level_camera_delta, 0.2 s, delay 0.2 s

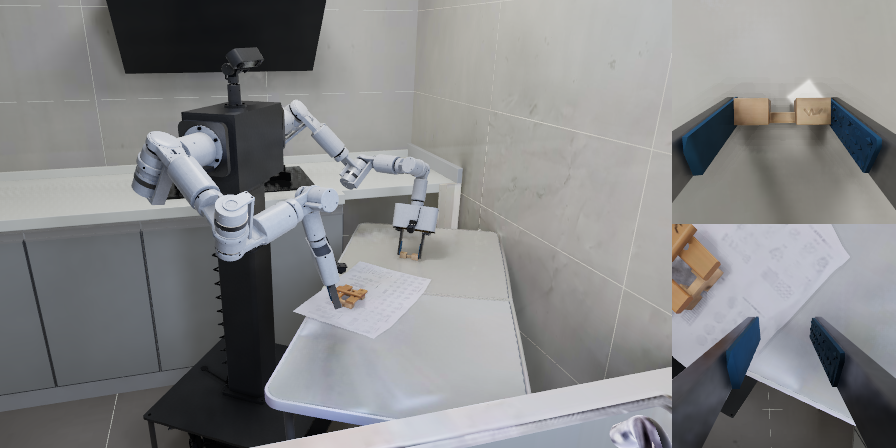R -3 691 1272, 24 97 6, 23 0 -97, 41. L 275 758 1754, -16 92 -37, -92 -1 39, 69. Camera 778, 0 34 94, 100 0 0

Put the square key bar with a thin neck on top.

R500500500500500500499 L494475492500500500488
